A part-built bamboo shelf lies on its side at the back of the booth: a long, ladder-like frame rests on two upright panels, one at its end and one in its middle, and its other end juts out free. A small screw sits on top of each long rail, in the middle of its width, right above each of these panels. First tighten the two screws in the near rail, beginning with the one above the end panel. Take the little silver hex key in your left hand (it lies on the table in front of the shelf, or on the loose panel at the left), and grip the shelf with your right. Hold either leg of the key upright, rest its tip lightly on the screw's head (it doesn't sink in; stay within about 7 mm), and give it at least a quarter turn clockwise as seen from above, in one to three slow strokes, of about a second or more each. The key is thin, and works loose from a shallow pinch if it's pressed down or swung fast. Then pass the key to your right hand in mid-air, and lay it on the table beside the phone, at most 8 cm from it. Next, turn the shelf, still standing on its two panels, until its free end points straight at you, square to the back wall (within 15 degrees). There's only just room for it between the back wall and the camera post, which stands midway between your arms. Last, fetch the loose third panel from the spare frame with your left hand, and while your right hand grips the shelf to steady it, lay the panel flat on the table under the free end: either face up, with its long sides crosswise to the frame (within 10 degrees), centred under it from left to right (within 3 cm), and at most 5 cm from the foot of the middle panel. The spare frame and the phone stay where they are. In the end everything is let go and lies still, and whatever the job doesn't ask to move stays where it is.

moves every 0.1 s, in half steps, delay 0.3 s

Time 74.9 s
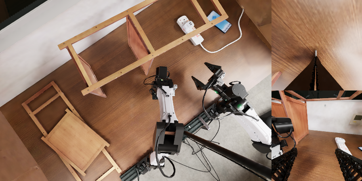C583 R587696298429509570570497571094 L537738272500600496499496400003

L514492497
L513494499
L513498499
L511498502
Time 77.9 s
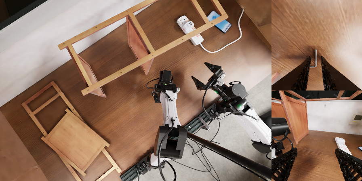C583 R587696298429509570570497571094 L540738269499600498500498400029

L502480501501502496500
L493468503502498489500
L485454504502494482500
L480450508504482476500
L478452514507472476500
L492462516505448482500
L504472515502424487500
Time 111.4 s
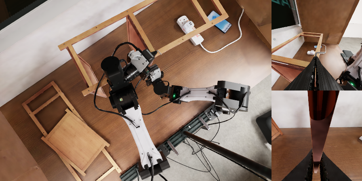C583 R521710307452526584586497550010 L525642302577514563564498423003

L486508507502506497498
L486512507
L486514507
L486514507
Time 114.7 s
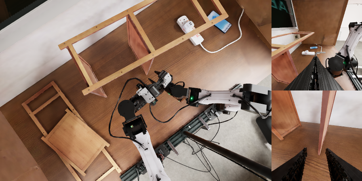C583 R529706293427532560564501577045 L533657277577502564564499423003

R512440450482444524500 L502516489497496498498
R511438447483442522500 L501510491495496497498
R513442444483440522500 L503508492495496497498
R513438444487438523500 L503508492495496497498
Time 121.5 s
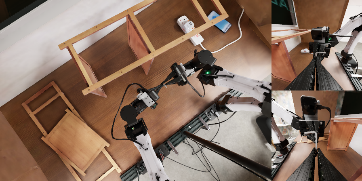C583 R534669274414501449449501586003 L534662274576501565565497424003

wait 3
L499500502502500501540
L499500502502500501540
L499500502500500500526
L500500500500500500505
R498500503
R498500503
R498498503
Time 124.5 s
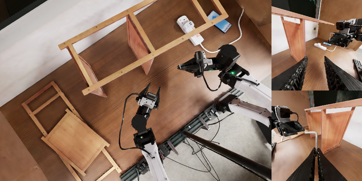C583 R555676296401516496497508600003 L527676276538509592592486463045

R555546547500534478498 L485538519489460495500
R550540541501530481498 L488536514491466496500
R552536545503530481498 L484542516489462498500
R556534550503530478498 L485554519487460498500
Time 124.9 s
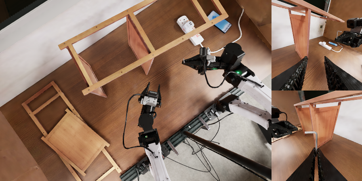C583 R563679303404524511514508599003 L528681278524514596596484478045

R552526545506526480498 L487552515487466498500
R550518551507526478498 L482552517486462500500
R556516557506526477498 L483550518489460502500
R551516553506524477498 L486544517490464501500
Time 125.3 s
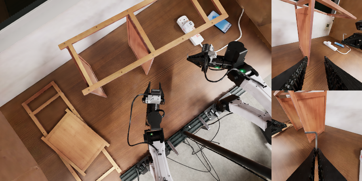C583 R571687310410536525531511595003 L529687281509518598598484494045

R554520556504524476498 L482542517491464503500
R558522558502524472498 L482536519493462503500
R556522557502522475498 L486530522495466504500
R558522558502520472498 L483520525499464504500
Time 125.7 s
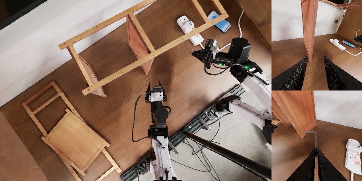C583 R579690318419546536544508589003 L529695283493524597599486510045

R563526557498520470498 L482508531503462507500
R561524556497518472498 L486508529501464506500
R565524558497516472498 L486510529501466506500
R566526559495514468498 L487508530504466505500
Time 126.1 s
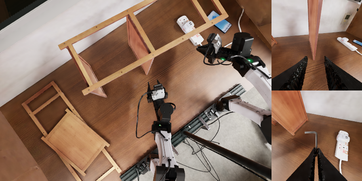C583 R587694326430557542555506583003 L528702285478528594596491525045

R565526558495512468498 L489508531504468505500
R565526558495510468498 L488510535502474504500
R568526557492510468498 L488508540502478504500
R569526558491508467498 L490508544503484502500
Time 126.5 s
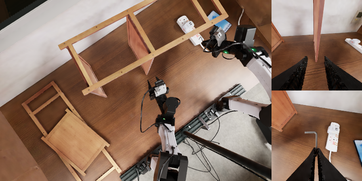C583 R597699335443569544564503577003 L527705289463528589592496539045

R569528558490506469498 L489510545503490502500
R571528560488504468498 L488510547503494499500
R570530557488502468498 L487510549
R570532557485500468498 L480508547
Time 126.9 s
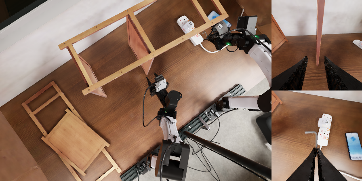C583 R606704345456580541568500573003 L526708294454527585588499548045

R570534554485498468498 L477510545
R569534556484496470498 L480510544
R566540552482494469498 L486508539
R565544553481492471498 L490504532
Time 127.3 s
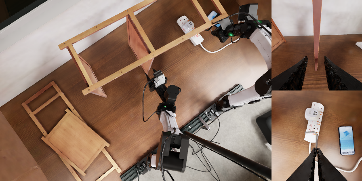C583 R616709354469589533570498571003 L523709300452526584587499550045

R561546546480492472498 L493504529
R554556541480490477498 L496502524
R546562536480488479498 L498504521
R536560529482488481498 L501502517
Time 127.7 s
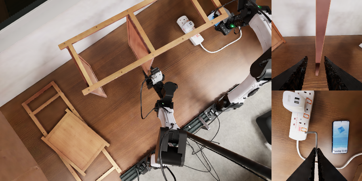C583 R625716364481596521569498573003 L521710303451526583586499551045

R527556518486492486498 L501502517
R519548511491494492498 L501502517
R513540506493496496498 L499502516
R509536501493496496498 L499502512
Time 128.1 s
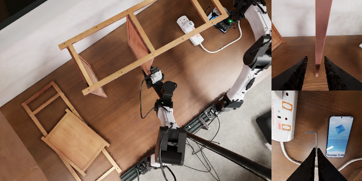C583 R630725371489599510566499575003 L520710304452526584586499550045

R510526499495496497498 L500502507
R507522500497496498498 L502500504
R508520503
R507522504
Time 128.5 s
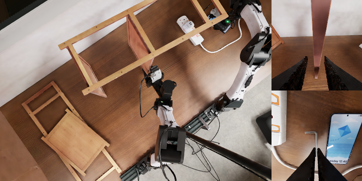C583 R631731372491599506565501576003 L520711306452526584587498550045

R508524503
R507520500
R507520500
R507520500
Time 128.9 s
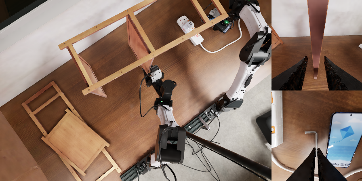C583 R631734372491599506565501576003 L520711306453526584587498549045

R506520499
R507516497
R507512497
R507510497
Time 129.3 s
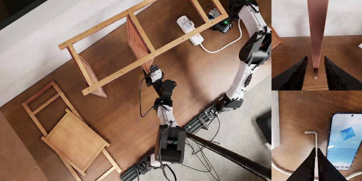C583 R631735373491599506565501576003 L520711306453526584587498549045

R507510497
R507510497
R507510497
R506508499
R504504498
hold
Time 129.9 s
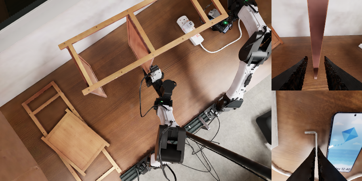C583 R631736373491599506564502577003 L520711306453526584587498549045

hold
R503502499500502500522 L500500500500498500460
R501502498500502500522 L500500500500498500460
R501500498500500500514 L500500500500500500479
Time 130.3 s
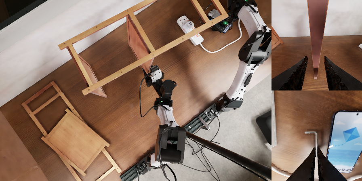C583 R631737373491599505564502577003 L520711306453526584587498549045

L500502500501498498491
R494480498501496503500 L500502500501498498491
R491460499502492504500 L500502500501498498491
R500432493506484509500
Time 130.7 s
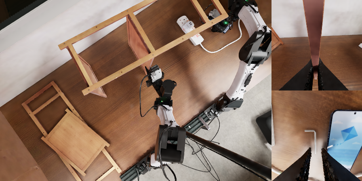C583 R632737373492599506564501577024 L520711306453526584587499549010

R507406490511476512500
R510394492516474516500
R522392488523476516500
R527402485526478515500
R528424468519480515500
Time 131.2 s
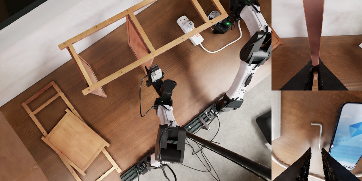C583 R634735369489599500559506581024 L520711307453526584587499549010

R522446467514482514500
R508462474511484512500
R502464479511488509500
R500462486512492508500
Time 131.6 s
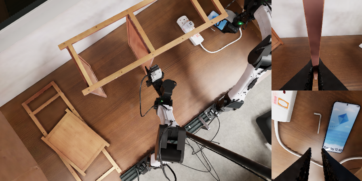C583 R641724365484599506552503585024 L520711307453526584587499549010

R503460488512496508500
R505460489512498508500
R502462489510500507500
R499462490510500507500
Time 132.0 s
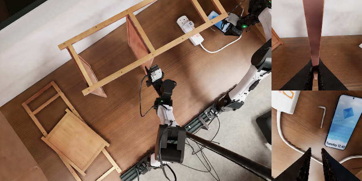C583 R644725361481598506548504588024 L520711307453526584587499549010

R499462490510500507500
R498462492510500507500
R495462497509498504500
R491464499509498504500
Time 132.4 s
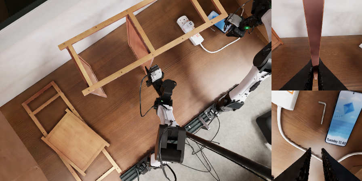C583 R647724360480598506549504587024 L520711307452526584587499549010

R488464499509498504500
R488464499509498504500
R488464499509498504500
R489470502509498504500
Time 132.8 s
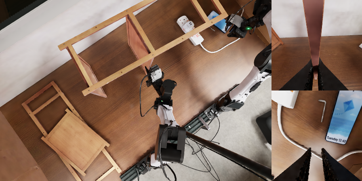C583 R648724359480598507549504587024 L520711307452526584587499549010

R490482501505500503500
R494498498
R497504498
R498504499
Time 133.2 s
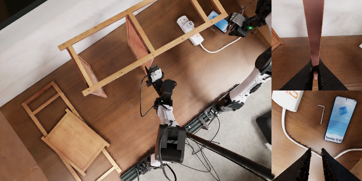C583 R647719359479597511548501588024 L520711307452526584587499550010

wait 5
L504502498500506500491
L508504498498510499491
L511504495498520499491
L513506492498528499491
L514506486496538499491
L517506482496546499491
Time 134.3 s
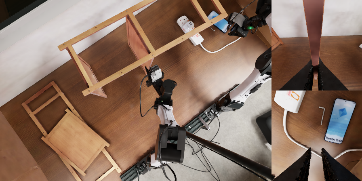C583 R647719359478597511548501588024 L520711307452525584587499550010

L519506479496554499491
L523506477497560501491
L529506471497562501491
L535504466496564502491
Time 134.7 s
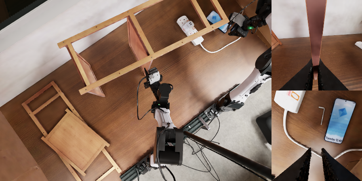C583 R647719359478597511549501587024 L519711304461525589591498541010

L539504459496566502491
L544504455496568502491
L554502452499572502491
L562500447499574502491
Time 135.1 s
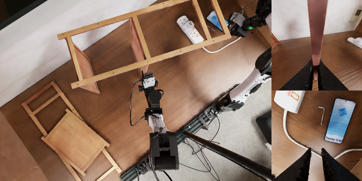C583 R647719359478597511549501587024 L516711299477525594597498525010

L566500445501576503491
L568498445501578503491
L564498447502578504491
L560494446505576503491
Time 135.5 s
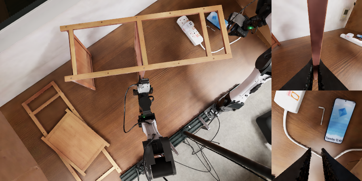C583 R647719359478597511549501587024 L513711293494525597600498507010

L555492450507576504491
L547490452507574507491
L537488460509572508491
L531488465512570511491
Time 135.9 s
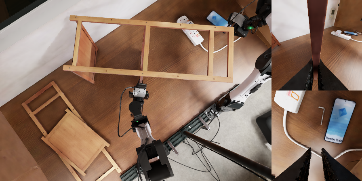C583 R647719359478597511549501587024 L513711288515525596599498485010

L526488472515568510491
L520488477517566511491
L517490482518562512491
L516490484521558512491
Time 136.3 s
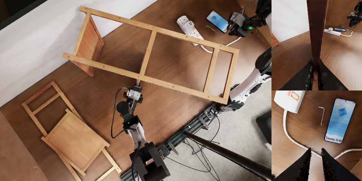C583 R647719359478597511549501587024 L509710285534526590594498465010

L512490489521550512491
L507492493521544512491
L502492494521540512491
L498494496521536512491
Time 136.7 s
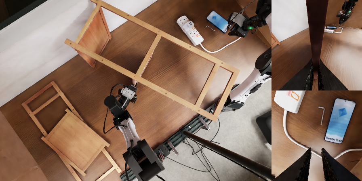C583 R647719359478597511549501587024 L507711285552527581585498447010

L497496498524532511491
L497496501522528510491
L496498502522526510491
L493498503522524510491
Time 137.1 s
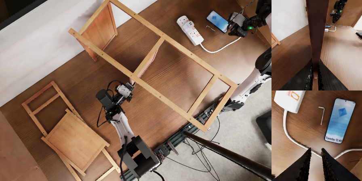C583 R647719359478597511549501587024 L504711285563528573576498435010

L491500503522522510491
L489502505522520510491
L493502503522516510491
L492502504522514510491
